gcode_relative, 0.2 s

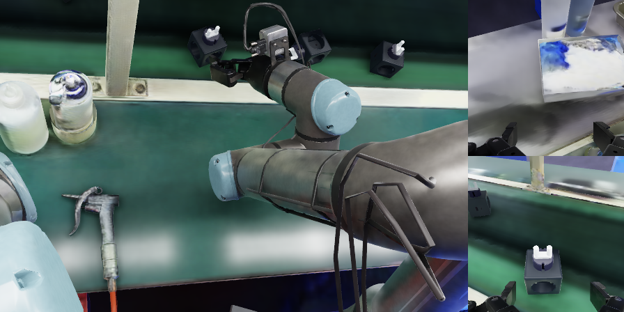R 531 -84 82, 54 51 -67, 68 -73 -1, 87. L 380 366 564, 49 0 -87, -1 -100 0, 88. Camera -5 0 862, 38 -16 -91, 23 -94 27

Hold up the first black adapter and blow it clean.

T1 G91 G1 X-0.3 Y0.4 Z-0.1
